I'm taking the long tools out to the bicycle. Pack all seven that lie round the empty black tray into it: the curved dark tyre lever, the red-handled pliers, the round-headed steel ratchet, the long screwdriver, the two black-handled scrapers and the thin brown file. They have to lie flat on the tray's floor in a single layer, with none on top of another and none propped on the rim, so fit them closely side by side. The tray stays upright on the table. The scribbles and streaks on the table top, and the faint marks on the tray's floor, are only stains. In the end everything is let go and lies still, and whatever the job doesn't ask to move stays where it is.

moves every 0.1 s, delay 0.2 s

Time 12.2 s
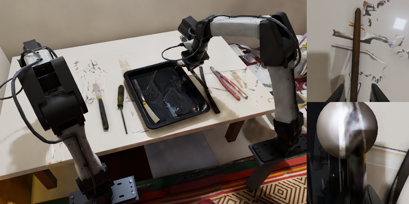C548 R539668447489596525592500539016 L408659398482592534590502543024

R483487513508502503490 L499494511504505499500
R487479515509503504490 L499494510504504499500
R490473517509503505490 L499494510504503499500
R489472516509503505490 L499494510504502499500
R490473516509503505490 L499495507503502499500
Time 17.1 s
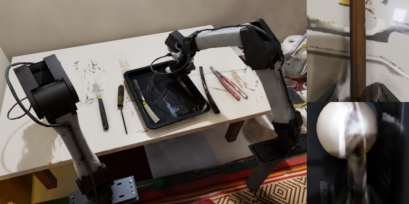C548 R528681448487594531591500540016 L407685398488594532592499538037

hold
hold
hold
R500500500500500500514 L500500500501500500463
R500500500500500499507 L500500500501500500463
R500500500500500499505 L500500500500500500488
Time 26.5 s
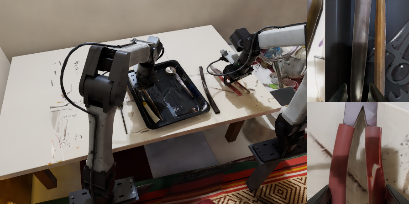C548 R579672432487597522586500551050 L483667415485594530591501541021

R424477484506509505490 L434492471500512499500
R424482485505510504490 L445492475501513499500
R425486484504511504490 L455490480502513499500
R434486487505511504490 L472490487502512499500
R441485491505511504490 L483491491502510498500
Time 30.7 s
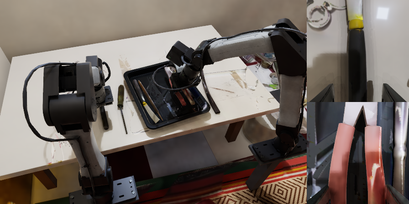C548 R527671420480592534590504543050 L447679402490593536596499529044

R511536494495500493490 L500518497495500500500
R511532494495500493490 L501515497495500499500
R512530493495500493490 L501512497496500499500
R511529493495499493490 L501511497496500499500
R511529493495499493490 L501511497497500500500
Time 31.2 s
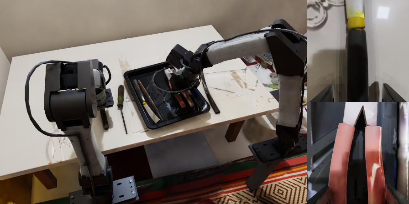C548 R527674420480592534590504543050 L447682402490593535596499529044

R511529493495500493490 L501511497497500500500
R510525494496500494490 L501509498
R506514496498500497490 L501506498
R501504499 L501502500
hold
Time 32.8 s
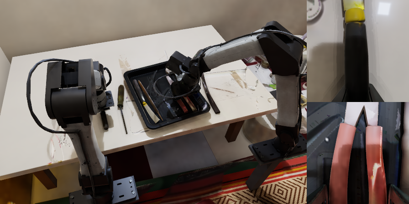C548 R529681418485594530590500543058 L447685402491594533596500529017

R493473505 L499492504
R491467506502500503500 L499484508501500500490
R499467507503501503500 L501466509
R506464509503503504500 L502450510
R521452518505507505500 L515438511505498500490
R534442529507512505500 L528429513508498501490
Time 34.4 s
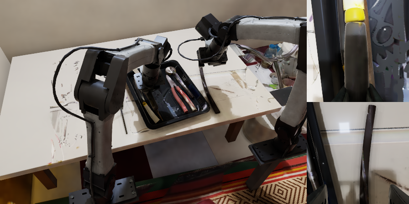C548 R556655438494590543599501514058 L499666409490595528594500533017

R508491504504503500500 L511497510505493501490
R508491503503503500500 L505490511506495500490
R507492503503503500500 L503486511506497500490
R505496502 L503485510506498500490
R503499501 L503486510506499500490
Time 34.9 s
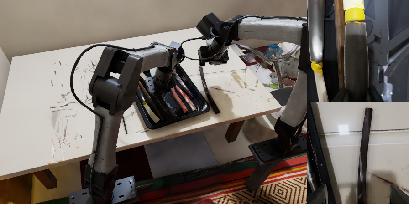C548 R557654438494589545599500513058 L504671409487595527592502539017

L503486510505499500490
L502488508504499500490
L501492504
L500498500
hold
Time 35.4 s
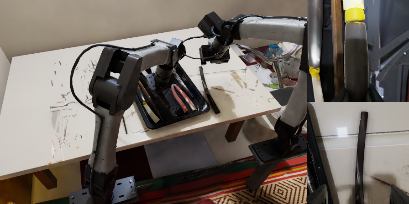C548 R558653439495589546599500511058 L505668413487594531591500540017

hold
hold
hold
hold
R500507497498499500482 L500505499
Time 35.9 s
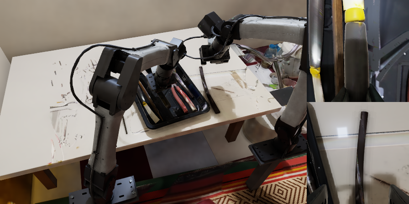C548 R558653439495589546599500511058 L505668412486594531591500540017

R500514493497499500482 L500510499
R500529489495499499492 L500520498
R499541487493499500500 L498531495499501501490
R500550485491499500500 L496534492497501502490
R500558483489499500500 L496533492496501502490
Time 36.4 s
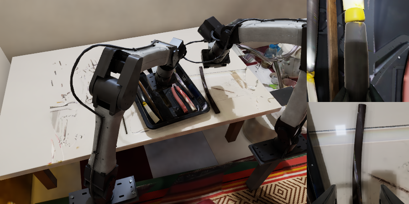C548 R560660437496590544599499510041 L506670414488593534591497540017

R498557487489499499500 L496528494496501502490
R497553491490499499500 L496525494497501502490
R496540496493499499500 L497523494497501502490
R497531497494499500500 L496523494496501502490
R497525498495499500500 L496520493496501502490
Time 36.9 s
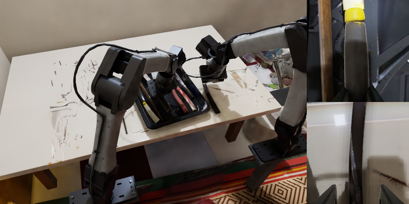C548 R560678434497593538599499510041 L506676414488593534591497540017

R497523498495499500500 L496517493497501502490
R497519496495499499500 L496515493497501502490
R498515495495499499500 L496514493497501502490
R498512496496499500500 L496513493497501502490
R498511496496499500500 L496513493497501502490
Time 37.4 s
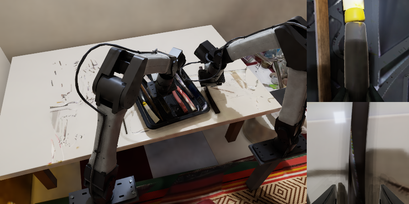C548 R560682435497593536600500510041 L506678414488593534591497540017

R498511496496499500500 L496511494497501502490
R498511496497499499500 L498507496
R498509497 L499503499
R498505498
R498501499
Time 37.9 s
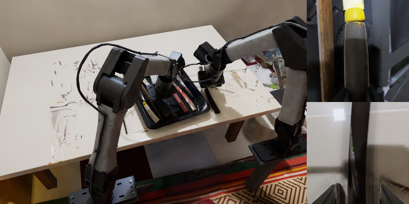C548 R560684434497594534599499510041 L505681412486594531592500540017

hold
hold
R499500499500499500460 L500500500500500500514
R499500499500499500460 L500500500500500500507
R499500499500500500484
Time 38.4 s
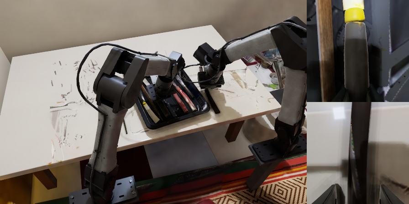C548 R559685434497594533599499510029 L505681412486594531592500539018

R499500499500500500483
R500500500500500500483
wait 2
L502491503
L503482505501500499500
R497492503 L504473507
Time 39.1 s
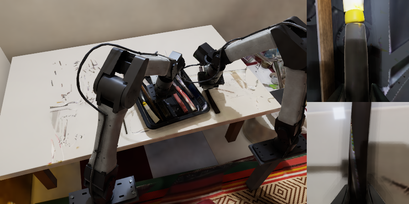C548 R559685434497594533599499510018 L505681412486594531592501539024

R495484506501500501490 L505467508503500498500
R494466507 L498463506503501498500
R493449509 L491459505504503498500
R491433508504500504490 L471456506504508497500
R490419509507500506490 L453451509504512497500
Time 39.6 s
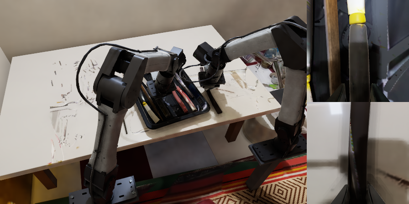C548 R561683431502596527599495511018 L504676411484595528593505538024

R477418509510499508490 L432462508503518497500
R464423509511498509490 L424478505501524498500
R444442503510495508490 L432490502499526499500
R432459497508494506490 L445493500499526499500
R425481494507494504490 L466491500501523498500
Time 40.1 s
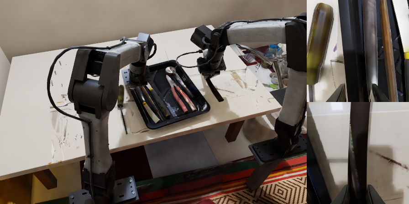C548 R555664431500596527599497513018 L479666416489594533596502527024

R425494492505495502490 L481488500502519497500
R436504494505497502490 L494487500503514497500
R443507498507498503490 L502487500503509496500
R459503503507500504490 L503486500504505496500
R469498507508500504490 L503486500504503496500
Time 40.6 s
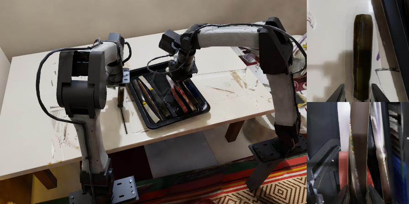C548 R524668424495596526597498526017 L465667416495595531600503506024

R481487510508501504490 L502486500504501497500
R487479512508502505490 L501486500504501497500
R490475512508502505490 L501489500503500497500
R490475512508501505490 L501494500
R490475511507501505490
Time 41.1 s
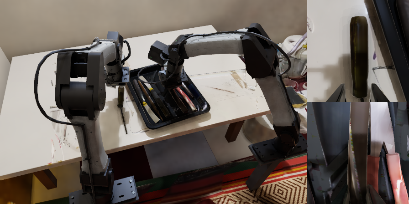C548 R519674423495596526597498526017 L465664416498594534600501503024

R490475511507501505490
R493479509506501504490
R497486505504500502490
R499490502
R498491501
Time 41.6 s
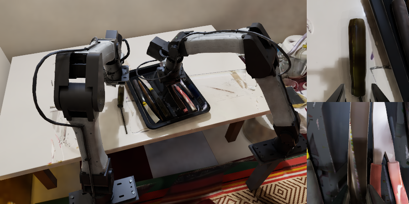C548 R517670425493595531597499525017 L465664416499594534600500503024

R498491500
R498492500
R499493500
R500494500
R500494500
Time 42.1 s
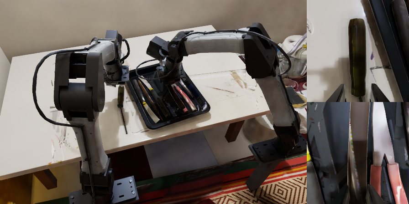C548 R516669426493595532597499525017 L465664416499594534600500503024

R500495500
R500496500
hold
hold
hold
hold
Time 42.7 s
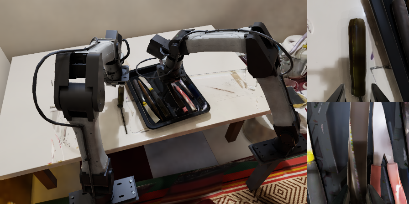C548 R516668426492594533597500525017 L465664416499594534600500503024

R500507499 L500507500500500500522
R499512498 L500513499500500500522
R500522498 L500528497500500500511
R504533495499500497490 L500539495
R508538493497500495490 L500542495
R508537494497500494490 L500541496496500500500
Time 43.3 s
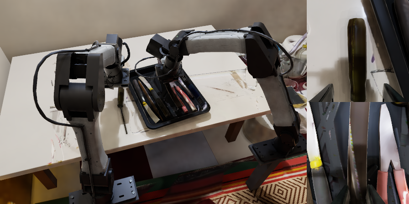C548 R513669427488593535597503525017 L465670416499593537600499503046

R507534496497500495490 L500535499496500500500
R508536496497501495490 L500530499496500500500
R510538494496501493490 L500524499
R510539494496501493490 L500521500
R509536495496500493490 L500518499
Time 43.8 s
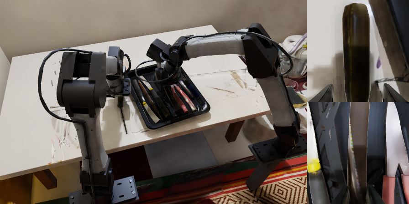C548 R513673427486593535597504526017 L465680416499593536600499503046

R510536494496500493490 L499515498
R511535494496500492490 L499512498
R511535494496501492490 L500511499
R511534494496501492490 L500511499
R511534494496501492490 L499511499
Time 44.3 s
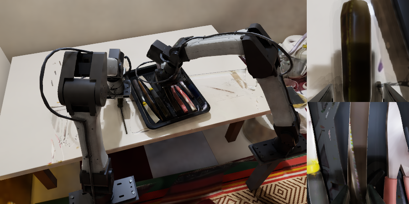C548 R513673427485592536596505526017 L465681416499594535600499503046

R510531495496500493490 L499509498
R506520496497500495490 L499505499
R502507499
hold
hold
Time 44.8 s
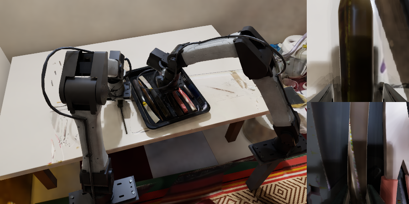C548 R515681426492594532597499526017 L465684416499594533600500503046

hold
R499500500500500500514 L500500500500500500463
R499500500500500500507 L500500500500500500463
R499500500500500500505 L500500500500500501483
L500500500500500500486
L501500500500501500485
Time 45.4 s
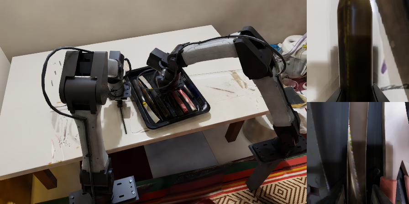C548 R516681426492594533597499526024 L465684416499594533600499503024

L501500500500501500485
hold
R498494500500500501500
R496488502
R496482502 L501492504
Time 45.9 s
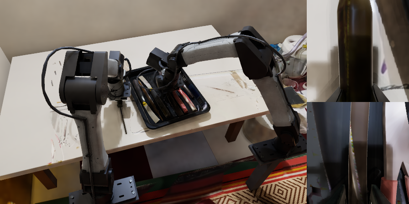C548 R515681426492594533597499526024 L465684416499594533600499503024

R496481502 L501484508501500500490
R503472499 L501467509
R509461497500499500500 L501452511503500500490
R528449498504491502500 L501435511506500500490
R543436501509483506500 L501423508508500500490
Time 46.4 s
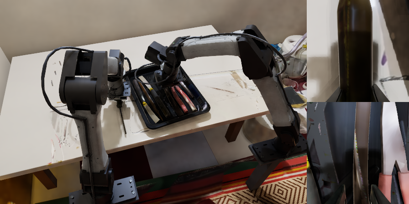C548 R516674426495595532597497526024 L465681413499596527600500503024

R562434500512474507500 L503415511510500500490
R575445504513470507500 L505413517512500499490
R581464501511467504500 L516429524512498499490
R578478496510464502500 L526445526510497499490
R564485493508465502500 L545465532508495500490
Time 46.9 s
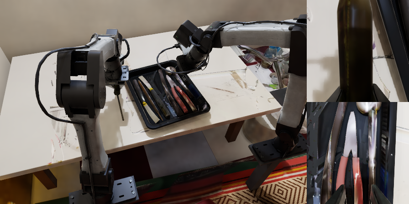C548 R538650427475587543588502548024 L466659415499596527600500504024

R551488491507466503500 L557484538505492500490
R532493489505471504500 L562507539503489500490
R521497488504476504500 L562517539503487500490
R508500488502482503500 L551521536504487500490
R502501490501488503500 L543522533505488500490
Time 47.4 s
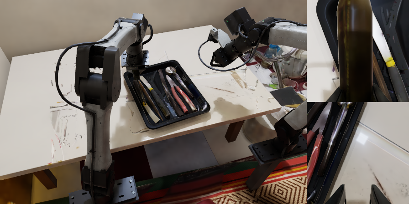C548 R560644428461582541572499570024 L487657428498595530600500506024

R500502491500492503500 L529513525505490500490
R502503493499495502500 L521505521506491500490
R503502494499497502500 L512492515506494499490
R503502495500497502500 L507485512506496499490
R502502495 L504483510506497500490
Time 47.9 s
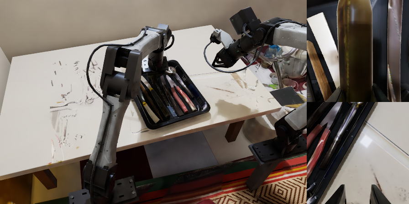C548 R561644427455581538564499577024 L502671436495596528599501517024

R501501497 L503485508505498500490
L502488506505498501490
L503488505504499501490
L503489504504499500490
L503491503
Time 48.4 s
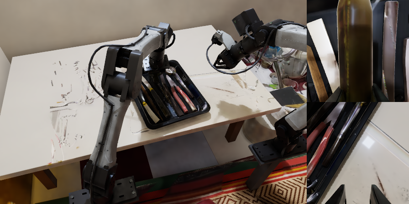C548 R561645425453581536562500579024 L502669438494595531598500519024

L501495501
L500495501
L500496501
L500496501
L500496501
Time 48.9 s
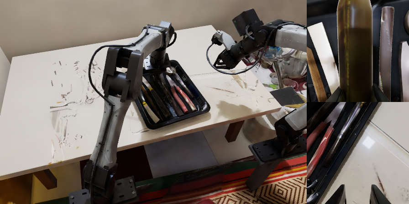C548 R561645425453581536562500579024 L503668438494595532598500519024

L500496500
L500496500
L500496500
L500497500
L500497500
L500497500
L500497499
L500497499
L500497499
L500497499
L500497499
L500498499
hold
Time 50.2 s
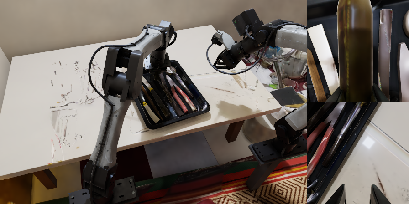C548 R561645425453581536562500579024 L503667439494594533598499519024

hold
L500502499
L500502499
L501507499
L502513499
L502522498
L501528497
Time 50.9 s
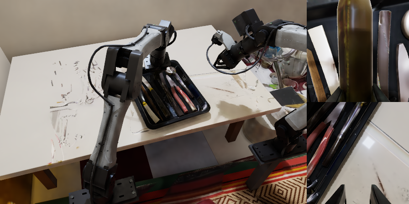C548 R561645425453581536562500579024 L503668439495594534598499519024

L501527497
L501524497
L501519499
L501519498
L501519498
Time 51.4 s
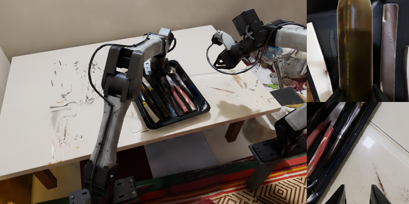C548 R561645425453581536562500579024 L503675439495594535598498519024

L501521498497500501490
L500519498497500501490
L500518498497500502490
L500518497496500502490
L500518497496500502490
